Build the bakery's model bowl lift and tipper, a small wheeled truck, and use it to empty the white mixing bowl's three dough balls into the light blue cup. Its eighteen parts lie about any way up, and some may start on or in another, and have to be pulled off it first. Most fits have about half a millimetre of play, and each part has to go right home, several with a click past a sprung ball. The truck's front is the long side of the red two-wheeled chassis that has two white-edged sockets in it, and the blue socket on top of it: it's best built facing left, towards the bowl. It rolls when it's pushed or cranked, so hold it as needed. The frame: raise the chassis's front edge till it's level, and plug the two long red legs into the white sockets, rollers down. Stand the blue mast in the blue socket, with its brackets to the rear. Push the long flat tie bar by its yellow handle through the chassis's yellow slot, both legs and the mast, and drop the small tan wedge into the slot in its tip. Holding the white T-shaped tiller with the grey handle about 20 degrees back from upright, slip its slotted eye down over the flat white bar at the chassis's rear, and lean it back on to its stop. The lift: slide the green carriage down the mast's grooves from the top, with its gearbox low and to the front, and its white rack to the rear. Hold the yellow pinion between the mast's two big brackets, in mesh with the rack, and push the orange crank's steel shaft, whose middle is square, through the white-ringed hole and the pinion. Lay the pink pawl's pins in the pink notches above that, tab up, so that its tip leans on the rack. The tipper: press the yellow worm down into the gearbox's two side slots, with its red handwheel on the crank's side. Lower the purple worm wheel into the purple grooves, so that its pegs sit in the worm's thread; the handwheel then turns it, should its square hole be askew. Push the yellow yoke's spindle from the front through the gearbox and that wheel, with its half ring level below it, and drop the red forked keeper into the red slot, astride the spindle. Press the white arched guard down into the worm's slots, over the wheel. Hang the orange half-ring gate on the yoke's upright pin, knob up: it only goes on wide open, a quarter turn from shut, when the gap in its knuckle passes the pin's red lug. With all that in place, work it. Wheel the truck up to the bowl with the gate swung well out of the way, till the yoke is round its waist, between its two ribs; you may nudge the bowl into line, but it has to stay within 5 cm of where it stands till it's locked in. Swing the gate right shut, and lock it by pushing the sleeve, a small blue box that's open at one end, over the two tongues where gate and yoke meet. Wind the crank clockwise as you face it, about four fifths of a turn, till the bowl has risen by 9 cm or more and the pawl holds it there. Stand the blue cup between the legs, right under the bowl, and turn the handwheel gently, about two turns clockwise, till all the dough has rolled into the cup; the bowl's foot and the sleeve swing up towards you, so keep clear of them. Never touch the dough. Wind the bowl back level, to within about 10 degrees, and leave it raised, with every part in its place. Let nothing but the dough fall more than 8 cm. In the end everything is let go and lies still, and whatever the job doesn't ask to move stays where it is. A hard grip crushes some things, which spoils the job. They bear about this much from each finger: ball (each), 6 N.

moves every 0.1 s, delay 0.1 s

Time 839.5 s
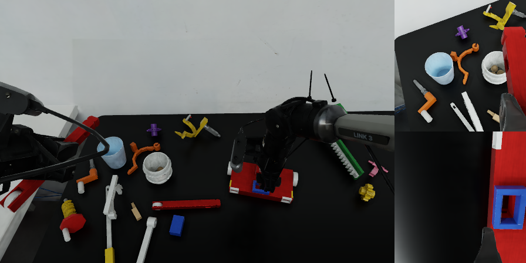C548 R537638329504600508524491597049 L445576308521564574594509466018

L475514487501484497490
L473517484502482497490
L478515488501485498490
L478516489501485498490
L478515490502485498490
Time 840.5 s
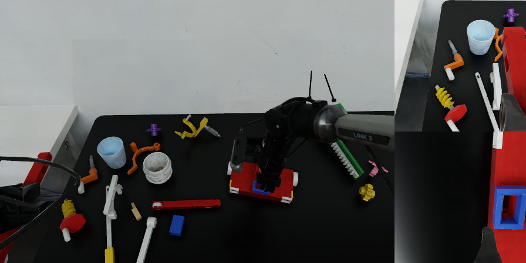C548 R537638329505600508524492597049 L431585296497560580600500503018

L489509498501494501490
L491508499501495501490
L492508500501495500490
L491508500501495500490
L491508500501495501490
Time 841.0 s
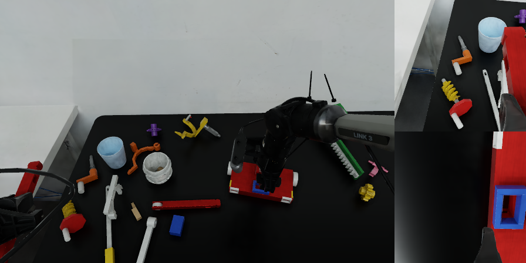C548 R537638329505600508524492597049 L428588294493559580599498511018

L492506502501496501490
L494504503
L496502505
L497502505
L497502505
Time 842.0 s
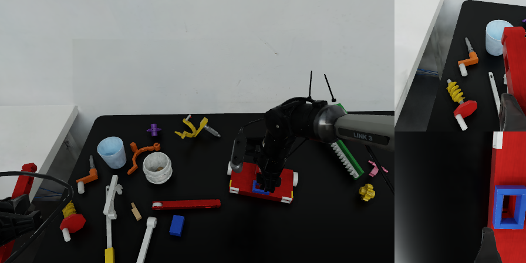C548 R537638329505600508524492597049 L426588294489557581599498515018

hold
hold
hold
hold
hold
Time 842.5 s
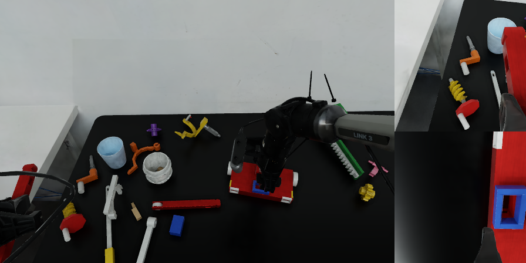C548 R537638329505600508524492597049 L426589294489558581599499515018

R500511502
R500520503
R500524503
R501521503
R501516503
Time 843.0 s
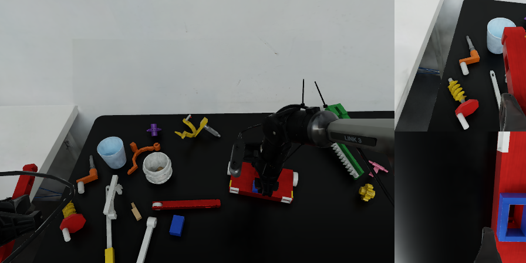C548 R536644329505600507523492597049 L426589294489558581599498515018

R501513503
R501511503
R501510502
R502509502
R502506502
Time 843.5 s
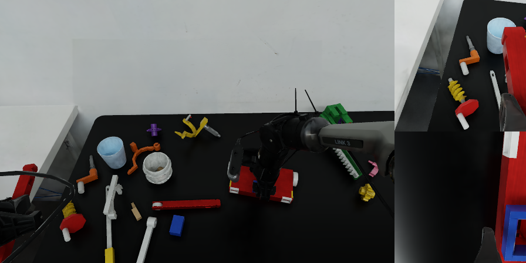C548 R536649330504600507523492597049 L426589294489558581599498515018

R502506502
R502507502
R502505502
R502503501
R502501501
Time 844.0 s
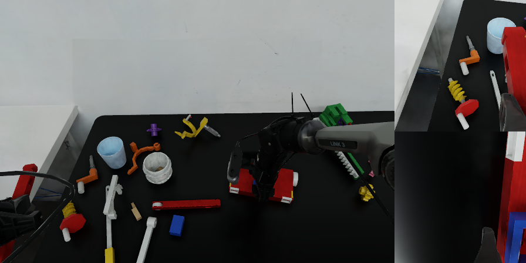C548 R536652330504600507523492597049 L426589294489558581599498515018

R502500501
R502500501
R502500500
hold
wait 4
R500499501500501500460
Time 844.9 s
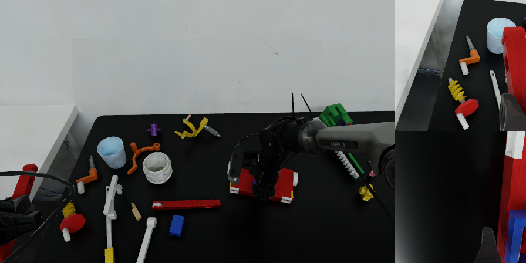C548 R536652330505600507523492597049 L426589294489558581599498515018

R500499501500501500460
R500499500500500500465
R500500500500500500471
R500500500500500500471
R500500500500500500471
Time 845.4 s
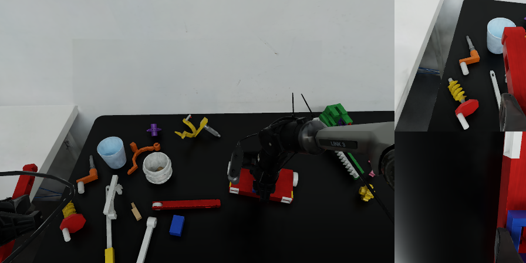C548 R536652330505600508524492597030 L426589294489558581599498515018

R500489500
R500478499
R500479500
R500480501
R498481504
R497481506503500501490
R497481507504500502490
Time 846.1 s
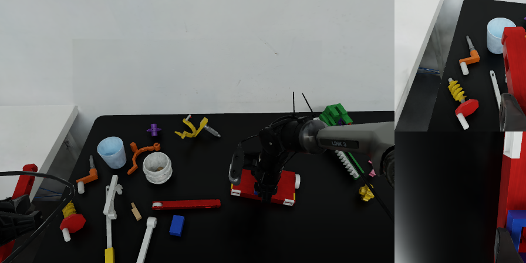C548 R537651329506600505524494597030 L426589294489558581599498515018

R496482507504500502490
R496483508504500502490
R495485509505500502490
R494488511505500503490
R494491510504500502490
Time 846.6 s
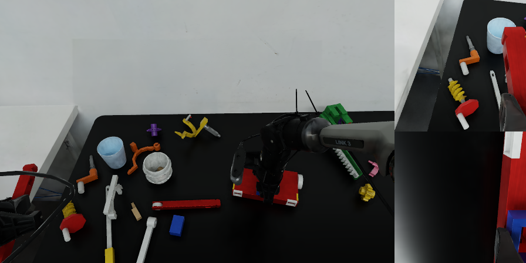C548 R538649327507600503524495597030 L426589294489558581599498515018

R495495508503500502490
R497498504
R499500502
hold
hold
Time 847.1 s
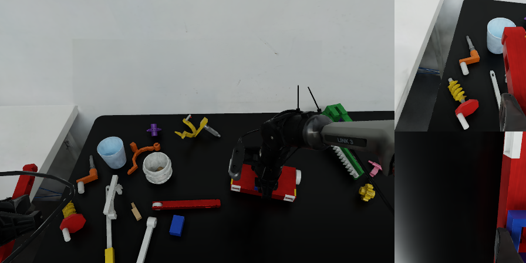C548 R537647330506600506524493597030 L426589294489558581599498515018

hold
hold
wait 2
R500500499500508500490
R500499499499515501490
R500497499499522502490
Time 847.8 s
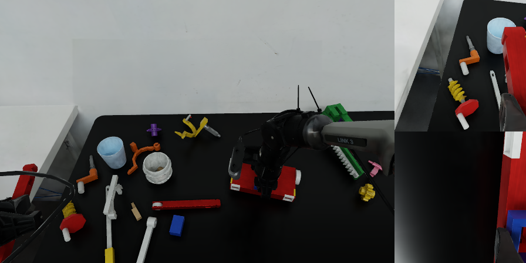C548 R537647330505600506528493596030 L426589294489558581599498515018

R500495499498524502490
R500494499498525502490
R500492499498525502490
R501491498498525502490
R501491498498524501490
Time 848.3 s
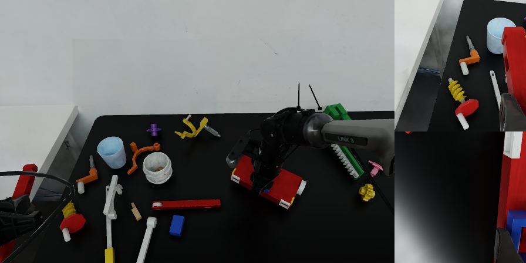C548 R536646330504600504558494581030 L426589294489558581599498515018

R501491497497524501490
R501491497497525501490
R501491497497525501490
R502491496497525501490
R502492496497524501490
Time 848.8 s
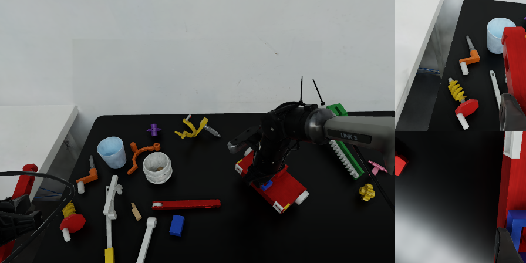C548 R535642331502600503582497557030 L426589294489558581599498515018

R502493496496524501490
R502494495496525500490
R502495495496525500490
R503497494496525500490
R503499494495524500490
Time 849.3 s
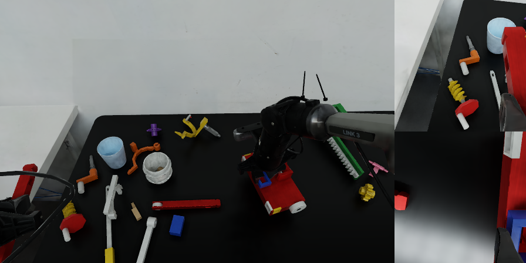C548 R534640332500600501597500526030 L426589294489558581599498515018

R502502494495524500490
R502505495495525500490
R502513495495522499490
R503519494494519499490
R503522493494515498490
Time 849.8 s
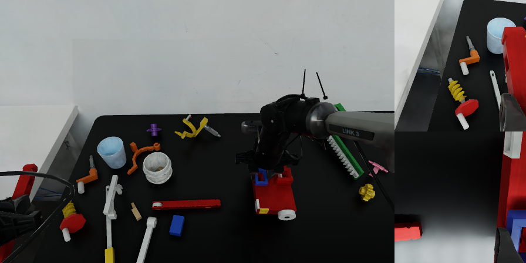C548 R533640333498600501600502493030 L426589294489558581599498515018

R503520494495511498490
R503517494496507498490
R503516493496503498490
R504516492495501498490
R505518490495500497490
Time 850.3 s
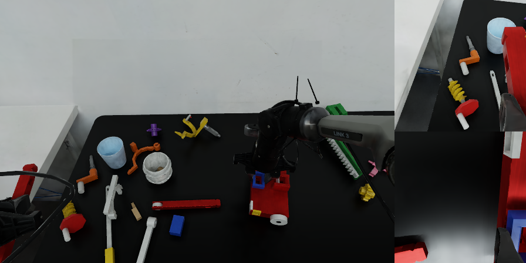C548 R532644334497600501598503481030 L426589294489558581599498515018

R505517489495500497490
R505515489495500497490
R505512489495500497490
R505510490495500497490
R505509489495500497490
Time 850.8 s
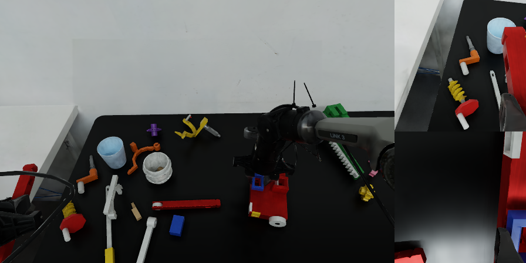C548 R532647334497600501598503481030 L426589294489558581599498515018

R505509489495500497490
R505509489495500497490
R505508490495499497490
R504505493496499498490
R503502495
R502500497
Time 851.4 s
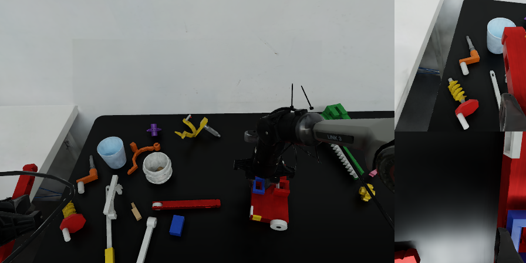C548 R533649332498600498598501480030 L426589294489558581599498515018

hold
hold
hold
hold
hold
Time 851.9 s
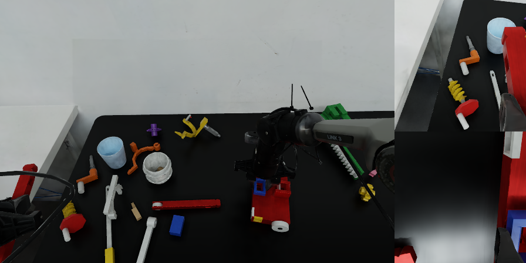C548 R533649332499600497598501480030 L426589294489558581599498515018

R500502501
R500505501
R500505501
R500504502
R499502502
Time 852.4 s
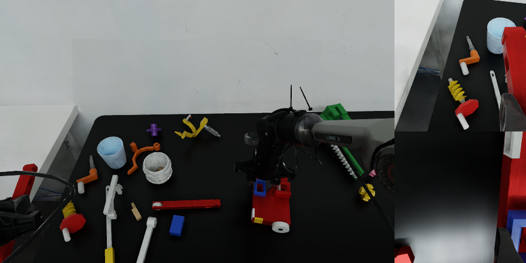C548 R533650331499600496598500481030 L426589294489558581599498515018

R499501502
R499501503
R499501503
R500501502
hold
hold
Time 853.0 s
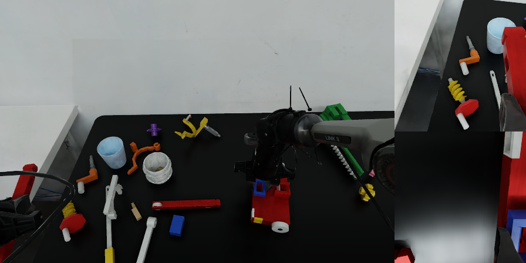C548 R533650331499600496598500481030 L426589294489558581599498515018

hold
R500504499499500495490
R499507498497500491490
R500506500498500492490
R499504500499499494490
R500503499499500497519
R500503499499500498519
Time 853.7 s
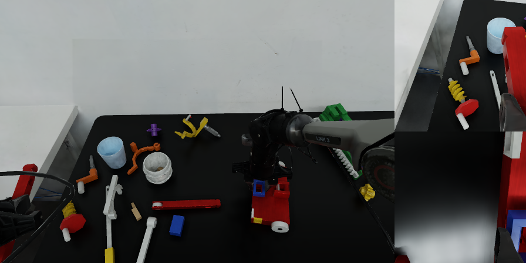C548 R533651332505600495598494480031 L426589294489558581599498515018

R500503499500499498516
R502509493497500498500
R503512490496500497500
R503512491496500498500
R503511491496500498500
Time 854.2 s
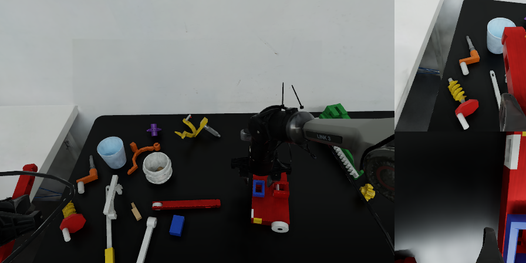C548 R533649334505600498598495481048 L426589294489558581599498515018

R502498494497500499500
R500484497
R498473499
R495465503
R497461504503508503500
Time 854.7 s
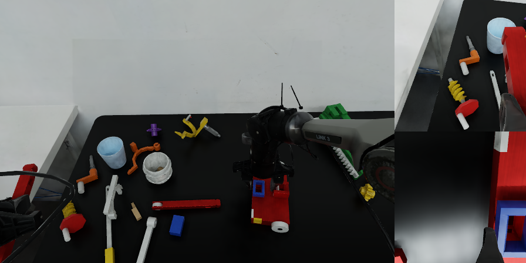C548 R534648331508599493598491481048 L426589294489558581599498515018

R500462502503515504500
R503469500502521505508
R504476500502523506508
R506483501502525506500
R508488501501525506500
